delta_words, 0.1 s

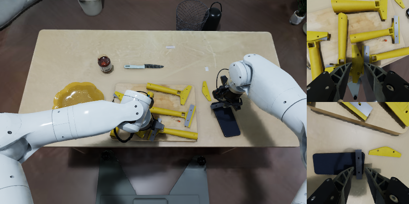R 312 804 333, 0 100 0, -27 0 96, 27. L -10 779 223, 15 98 14, 93 -9 -36, 30. Camera 851, 2 93 38, 100 -2 0

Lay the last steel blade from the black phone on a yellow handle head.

R down 2 open 1 L right 3 down 1 near 1 tipaway 0 close 4
